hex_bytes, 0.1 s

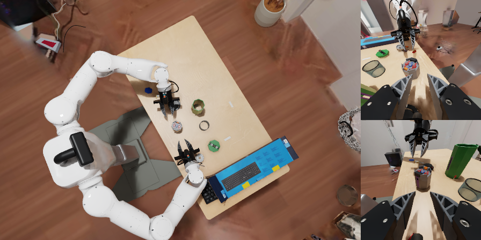R 13 1338 53, -30 51 81, 94 0 35, 36. L -65 1305 214, 14 56 -82, -99 4 -13, 31. Camera 1407, 0 99 14, 100 0 0

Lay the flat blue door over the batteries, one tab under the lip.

80080080080080080095B7938587887DD7638259CA
